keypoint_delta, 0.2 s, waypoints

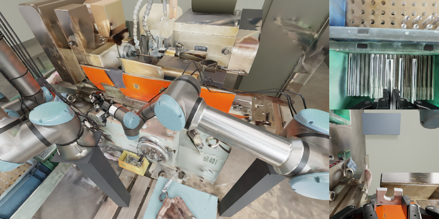R -417 548 653, -80 0 60, 0 -100 0, 46. L -757 705 492, 0 100 0, -94 0 35, 11. Camera 887, -3 71 70, 100 4 0

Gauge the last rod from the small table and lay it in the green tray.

R500500499499460500500541501 L500533500511499496491499504
